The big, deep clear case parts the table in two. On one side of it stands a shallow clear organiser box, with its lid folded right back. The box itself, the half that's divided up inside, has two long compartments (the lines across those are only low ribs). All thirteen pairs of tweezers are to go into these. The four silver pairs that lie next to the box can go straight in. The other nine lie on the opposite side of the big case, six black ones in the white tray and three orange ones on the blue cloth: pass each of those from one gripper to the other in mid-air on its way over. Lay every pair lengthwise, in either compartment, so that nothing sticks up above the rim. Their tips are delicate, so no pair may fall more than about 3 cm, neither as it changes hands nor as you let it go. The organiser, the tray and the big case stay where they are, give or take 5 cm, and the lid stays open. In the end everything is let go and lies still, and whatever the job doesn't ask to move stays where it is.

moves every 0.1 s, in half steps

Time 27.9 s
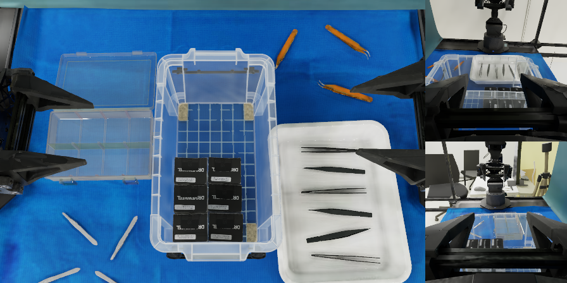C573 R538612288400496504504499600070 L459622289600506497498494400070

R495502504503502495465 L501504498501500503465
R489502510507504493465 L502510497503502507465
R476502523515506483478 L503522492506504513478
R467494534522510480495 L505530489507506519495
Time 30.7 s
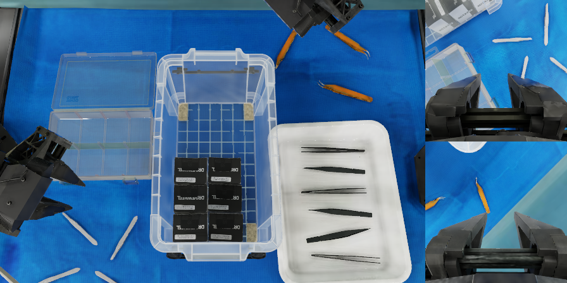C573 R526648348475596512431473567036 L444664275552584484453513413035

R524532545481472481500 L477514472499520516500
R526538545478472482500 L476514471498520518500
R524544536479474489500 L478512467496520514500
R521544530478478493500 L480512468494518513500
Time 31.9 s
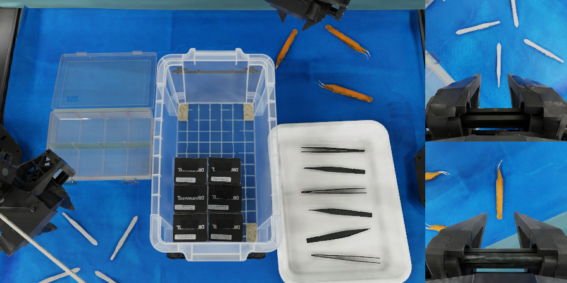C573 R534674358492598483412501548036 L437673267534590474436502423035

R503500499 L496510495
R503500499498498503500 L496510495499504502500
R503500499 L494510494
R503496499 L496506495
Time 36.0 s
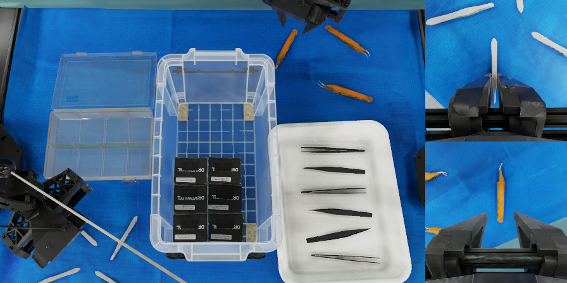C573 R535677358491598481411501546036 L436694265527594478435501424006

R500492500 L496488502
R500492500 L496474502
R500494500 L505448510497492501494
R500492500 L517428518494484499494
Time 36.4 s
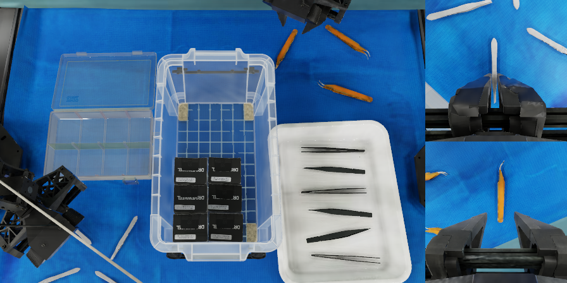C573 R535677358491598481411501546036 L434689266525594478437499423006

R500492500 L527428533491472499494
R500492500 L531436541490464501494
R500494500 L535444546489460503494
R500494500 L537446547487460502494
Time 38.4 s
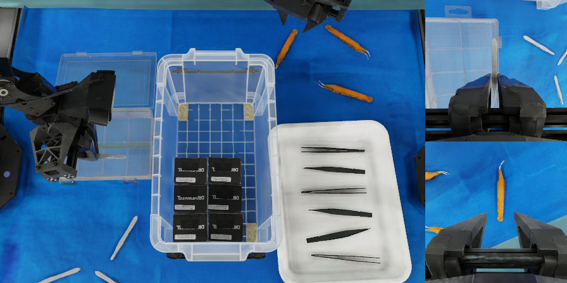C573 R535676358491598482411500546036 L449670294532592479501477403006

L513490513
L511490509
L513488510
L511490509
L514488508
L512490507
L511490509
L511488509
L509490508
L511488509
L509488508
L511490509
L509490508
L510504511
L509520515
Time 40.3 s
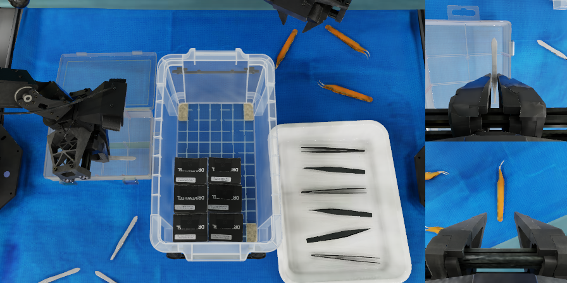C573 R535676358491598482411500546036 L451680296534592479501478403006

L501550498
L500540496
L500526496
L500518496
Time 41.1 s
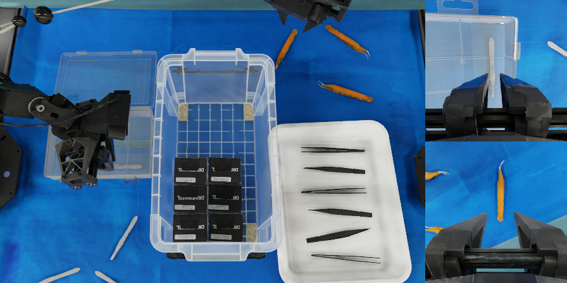C573 R535676358491598482411500546036 L451689295535592479502477403013

hold
hold
hold
L500484504
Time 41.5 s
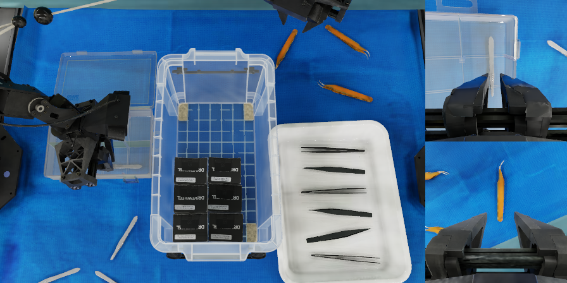C573 R535676358491598482411500546036 L451689295534592479502477403013

L502466508
L504448498503492499500
L510432485504486498500
L513444468508478495513
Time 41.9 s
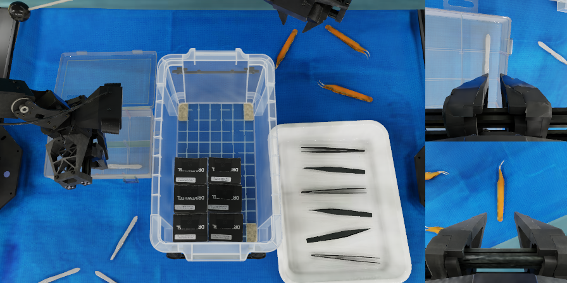C573 R535676358491598482411500546036 L450682294535592481509477403013

L513466456510470495514
L513480452512466491508
L509486451514466492500
L506490452514466492500
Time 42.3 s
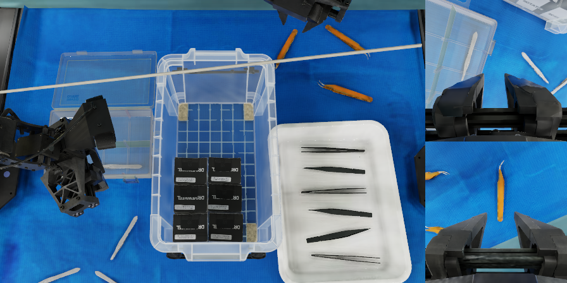C573 R535676358491598482411500546036 L450678285539592497537481409026

L508492453516468493500
L509490451516468493500
L513488452516468493500
L516486451516466493500
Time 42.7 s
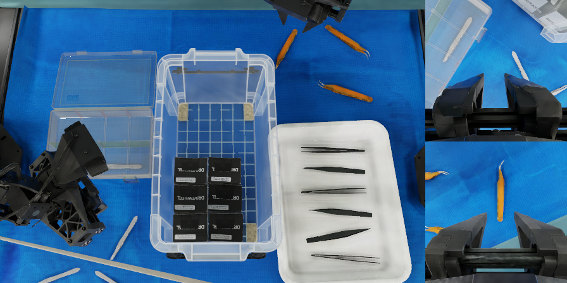C573 R535676358491598482411500546036 L449678276539591513559486420026

L515488450516464493500
L513490449514464492500
L512490446514462492500
L512490446511462493500
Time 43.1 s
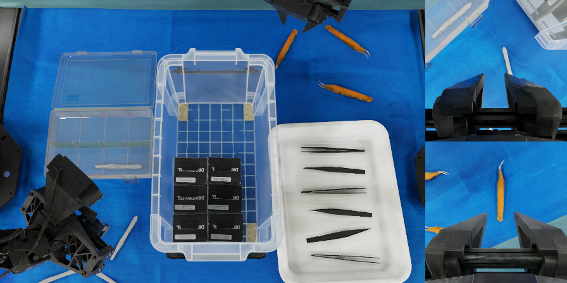C573 R535676358491598482411500546036 L450677268535589529577490437026

L512492451511464493500
L509494466508476495500
L508502472507484497500
L508506476504490498500
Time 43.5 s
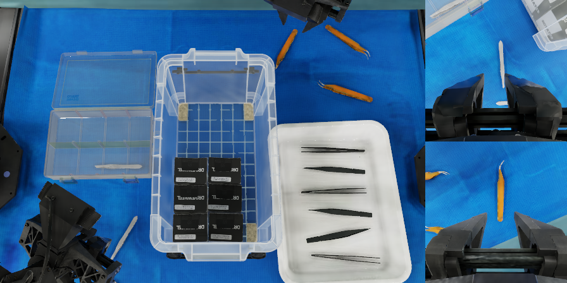C573 R535676358491598482411500546036 L450678262531587538586492449026

L508508476502494497500
L507506478500494496500
L508504479500494496500
L507504481502496497500
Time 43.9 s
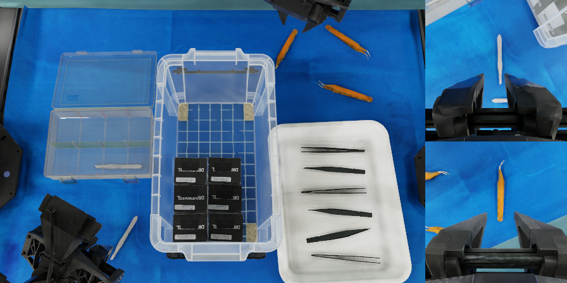C573 R535676358491598482411500546036 L450681260529587540588492453026

L507502481502496497500
L507502481
L507498485
L506496490
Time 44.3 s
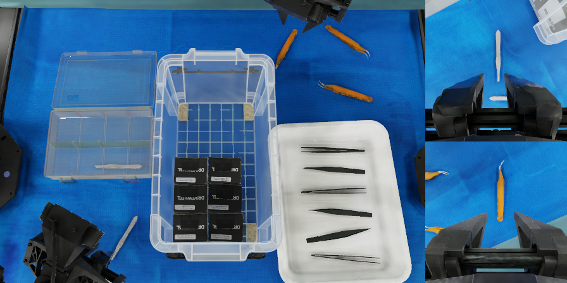C573 R535676358491598482411500546036 L450682258529586541588493454026

L507492493
L507492493
L507492493
L509492494
L506492494
L506492494
L506492494
L508492495
L508492495
L506494494
L506494494
L506494494
L505494496
L505494496
L505494496
L505494496
L505494496
L504496498
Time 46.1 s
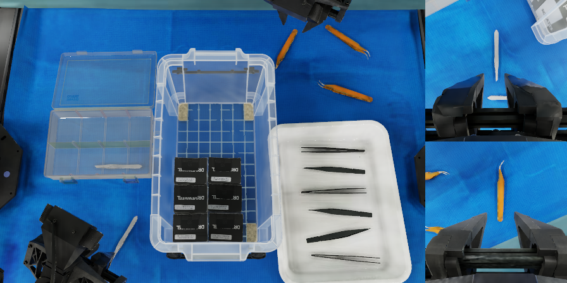C573 R535676358491598482411500546036 L450682257529586541588492454026

L504498498
hold
hold
L507506507
L514514516
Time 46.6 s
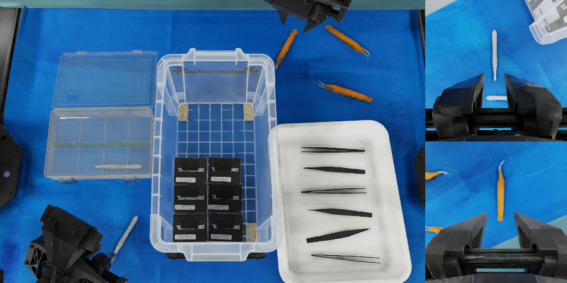C573 R535676358491598482411500546036 L451682257531586541588491453026

L517532525
L517548537
L509550534
L503544525
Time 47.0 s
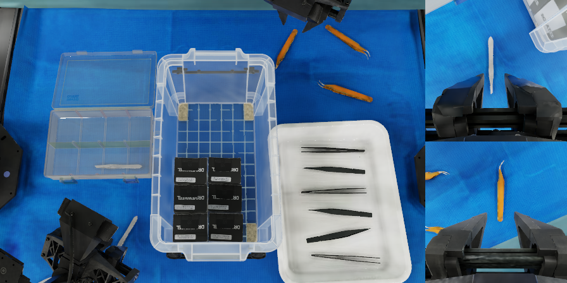C573 R535676358491598482411500546036 L455688260531586540588490453026

L497534517
L496526514
L494522513
L494518513
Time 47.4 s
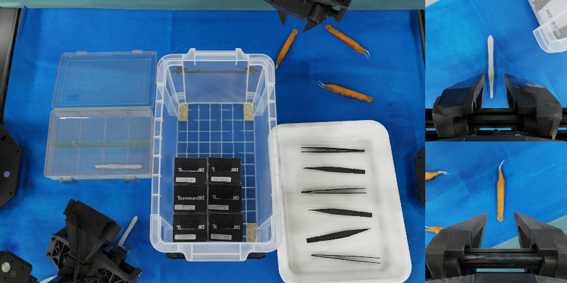C573 R535676358491598482411500546036 L455692260532586540588490453026

L493514515502498501490
L494512513502498501490
L494510513502498501487
L493510512502498504492
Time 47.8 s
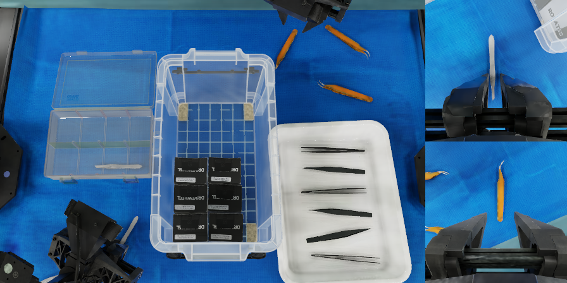C573 R535676358491598482411500546036 L455693260532586540588489453012

L493508512502500504486
L493508512502498504490
L493506512502498504494
L493506512502498504494
L493506512501498503494
L494492513
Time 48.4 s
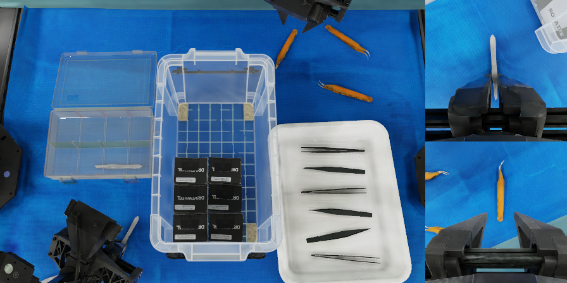C573 R535676358491598482411500546036 L455693260532586540588489453007

L494476510
L487456525502508501494
L483440534498518499494
L477448545497528498494
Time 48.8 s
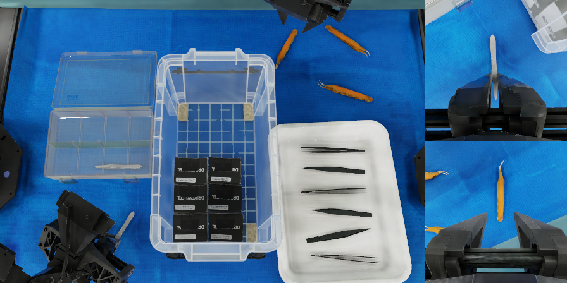C573 R535676358491598482411500546036 L453686263535586537584489446007

L474462550497534498494
L472474553497538498494
L472476553497540498494
L470480552497540498494
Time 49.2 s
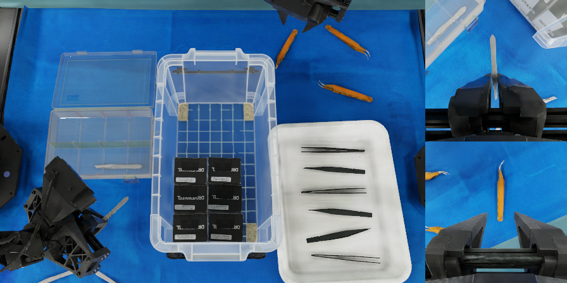C573 R535676358491598482411500546036 L449679270545586525567486427007

L470482552496538500494
L468486551496540500494
L468486551496538500494
L468490551494536499494
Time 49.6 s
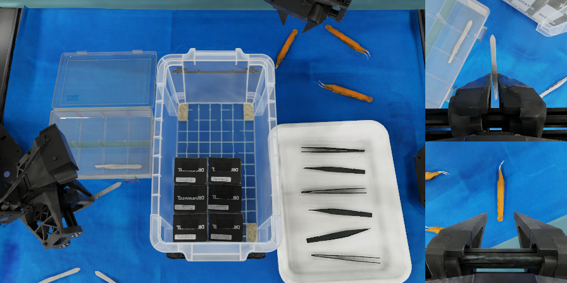C573 R535676358491598482411500546036 L445675279551585510544484412007

L467492550494536499494
L468492548492534497494
L470492545489532498494
L473492544487528499494
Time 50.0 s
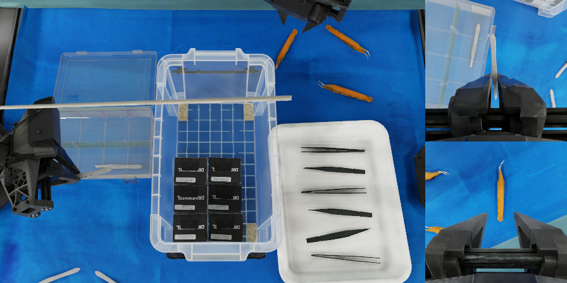C573 R535676358491598482411500546036 L441672287553585496517484403007

L474494538485524498494
L480496528485514498494
L486506519487504499494
L490514513490504501494
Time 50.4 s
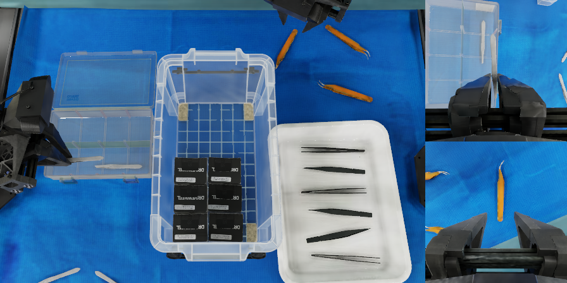C573 R535676358491598482411500546036 L437671293553584486505481402006

L489518514492502502494
L489518514493500503494
L490518513493498503494
L491518511493500503494
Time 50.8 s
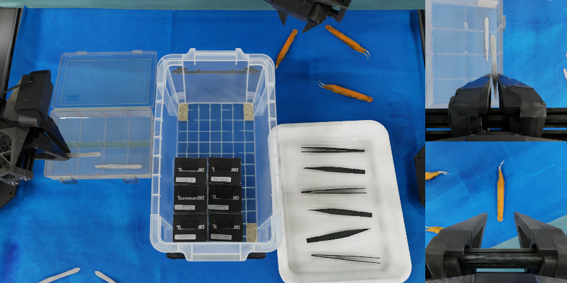C573 R535676358491598482411500546036 L436672295553583484502480402006

L491520511493500503494
L492518509
L492514505494496501494
L494510501
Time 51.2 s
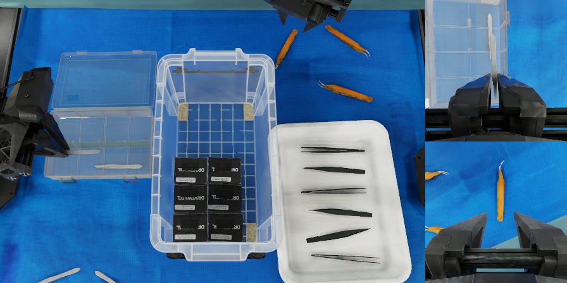C573 R535676358491598482411500546036 L435673297552583482500479402006

L496510500
L498508499
L500506500
L500506500
L500506500
L498508499
L500506500
L500506500
L500506500
L500506500
L498508499
L498506499
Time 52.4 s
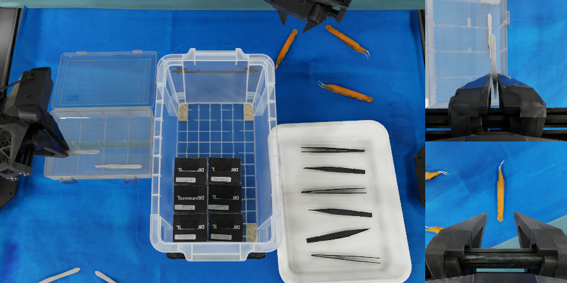C573 R535676358491598482411500546036 L435674297552583482501479402006

L498506499
L497518501
L494530501
L491548499496498502494
L493560496
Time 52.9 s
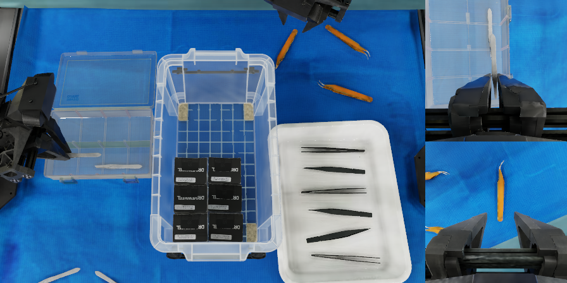C573 R535676358491598482411500546036 L434679296552583481499479402006

L494560494
L495556492
L496546491
L495538490
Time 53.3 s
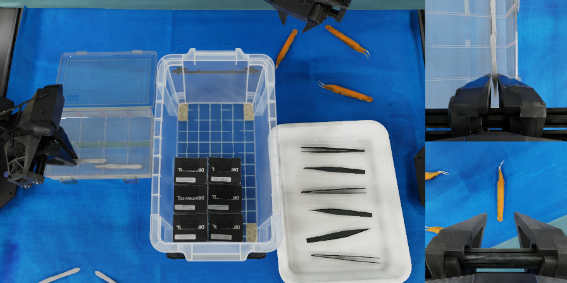C573 R535676358491598482411500546036 L434687296552583482500478402006

L494528491
L494522494
L494514494498498503514
L493510493498500503507
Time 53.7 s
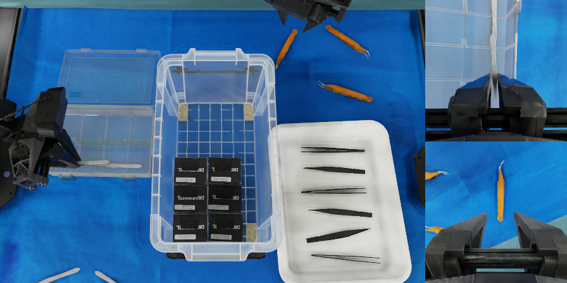C573 R535676358491598482411500546036 L435689296553583482502478403007

L489510491500502504505
L488510493500502504505
L490510494500502504505
L489496495498502503505
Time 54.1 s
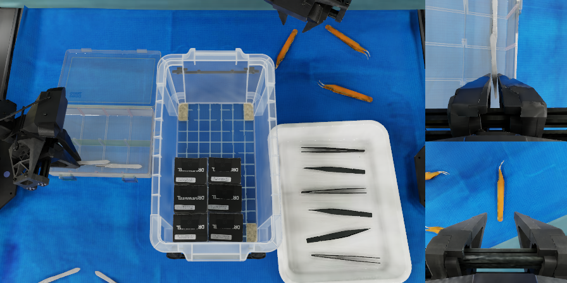C573 R535676358491598482411500546036 L435689296553583482502478402008

L489482498498502503505
L490452494
L496426495
L494442468507498507515
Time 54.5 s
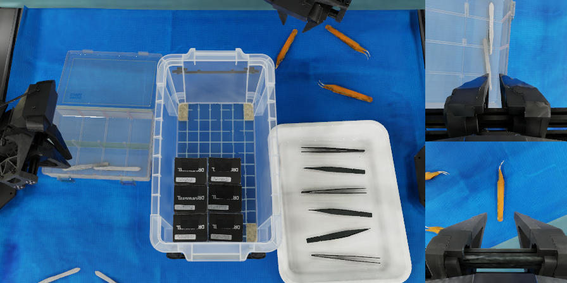C573 R535676358491598482411500546036 L433682295552583481504476403012

L492468441512494515515
L493480425514498516508
L498482423516498512500
L500484425516496512500
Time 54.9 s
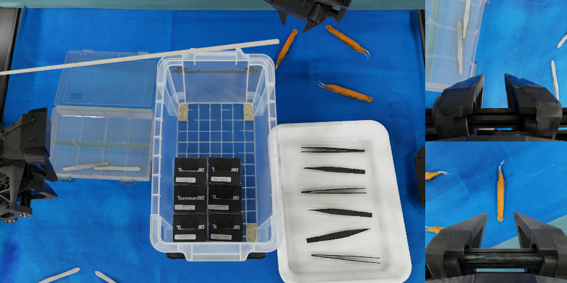C573 R535676358491598482411500546036 L430678280541590488518479404026

L502486426517498511500
L500490425515496514500
L498492423514494516500
L495494424514492516500
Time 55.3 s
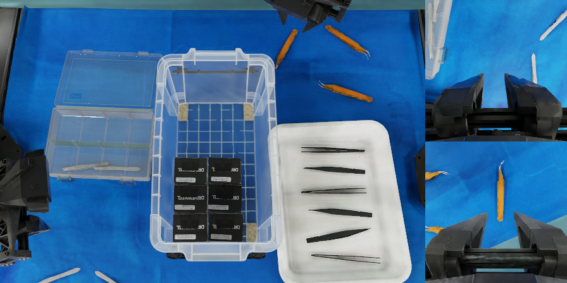C573 R535676358491598482411500546036 L428677267532595497525488404026

L495496421511490516500
L496500422511490516500
L497500430508490514500
L496500446505494510500
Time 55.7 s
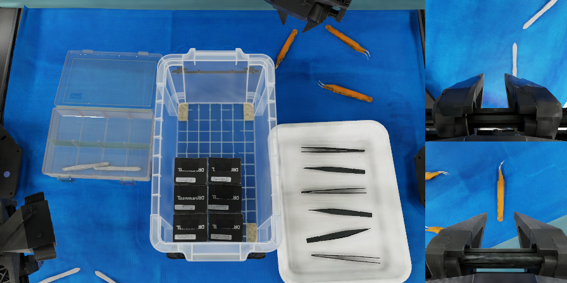C573 R535676358491598482411500546036 L426677255522597505532497405026

L499506457503496507500
L498514466501496506500
L497516470
L500512474
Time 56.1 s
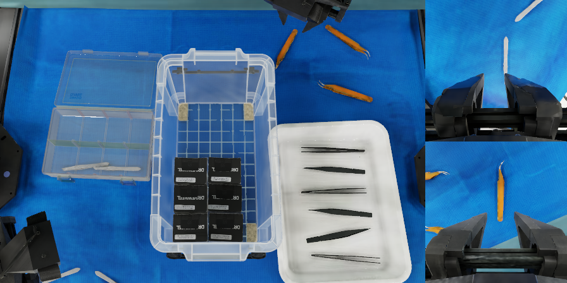C573 R535676358491598482411500546036 L426680250518598507535500406026

L500510477499500502500
L501508479
L501508479
L501508479500498500500
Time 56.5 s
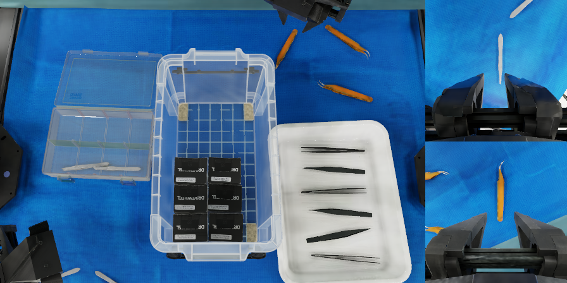C573 R535676358491598482411500546036 L425681247517598507535501406026

L500506481
L501502487
L503500492
L504498493
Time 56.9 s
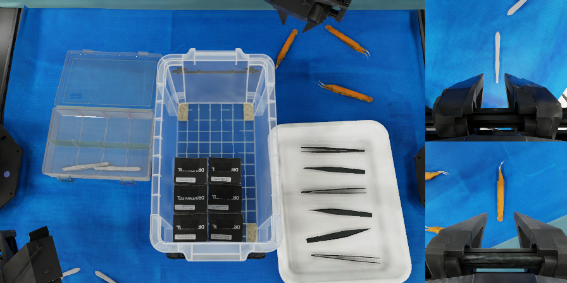C573 R535676358491598482411500546036 L425683246517598508536501407026

L504498493
L503498495
L503498495
L503498495
L503498495
L503498495
L502498497
L500498496
hold
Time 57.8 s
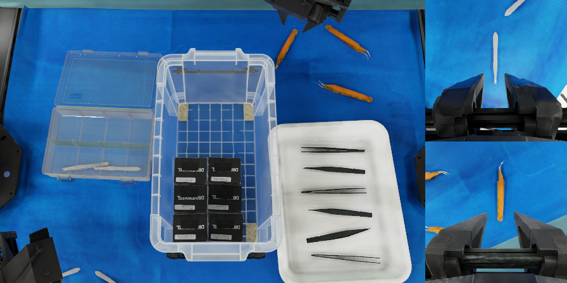C573 R535676358491598482411500546036 L425682245517598507536501407026

hold
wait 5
L501510503502500497500
L501520503504500490500
L500534504506502483500
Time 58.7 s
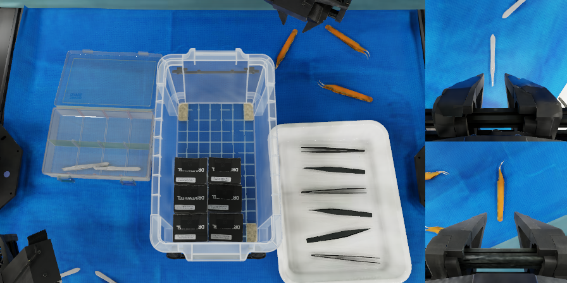C573 R535676358491598482411500546036 L426684244521597508537499407026

L496546510511506479500
L495546511511506483500
L497544512509506489500
L497532512505504496500
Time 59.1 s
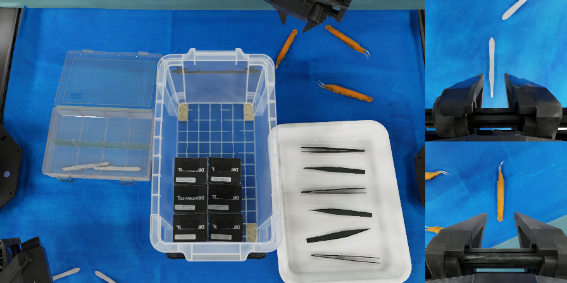C573 R535676358491598482411500546036 L426691244531594511536499407026

L497524512
L495518511503502499496
L495516511
L494514513503502502491
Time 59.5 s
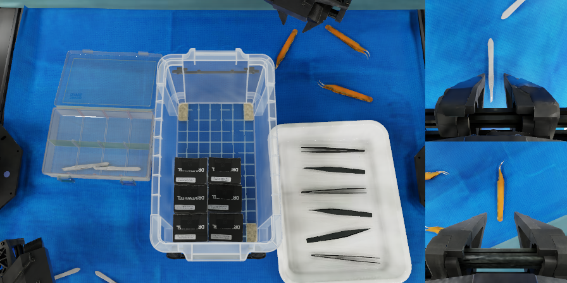C573 R535676358491598482411500546036 L426693244532594511535499406022

L494512513503500502493
L494508513503500502489
L496506514503500502492
L496506514
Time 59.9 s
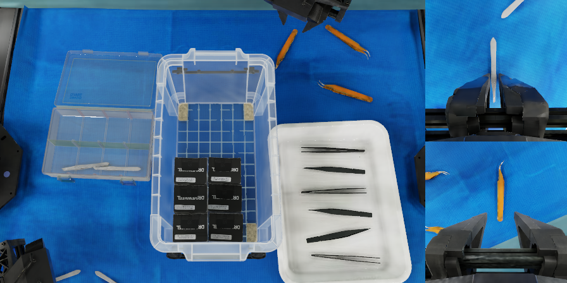C573 R535676358491598482411500546036 L426694244532594511535499406009

L494504513
L497504512
L496504514
L495504511502500501491
L495504511502500501491
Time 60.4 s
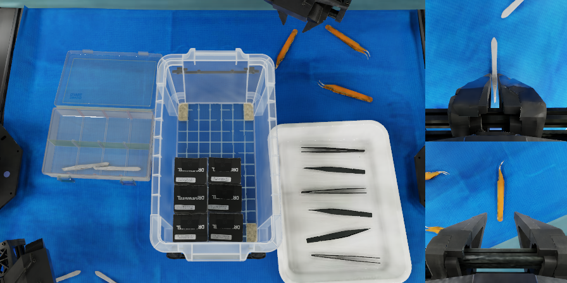C573 R535676358491598482411500546036 L426694244532594511535499406007

L496504514504500500494
L496504514503500502494
L494504513502500501494
L495490511
L494474513
L506452539504502500494
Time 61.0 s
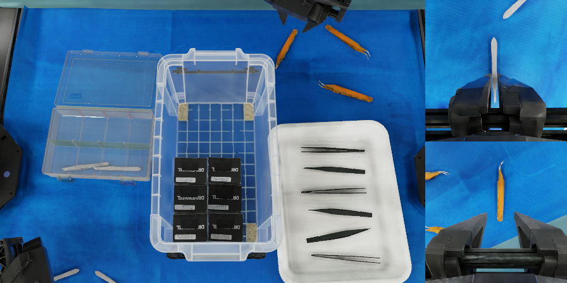C573 R535676358491598482411500546036 L426692244532594511535500406006

L518438563506506501494
L526448582508506503494
L526464591508506503494
L523476592510506504494
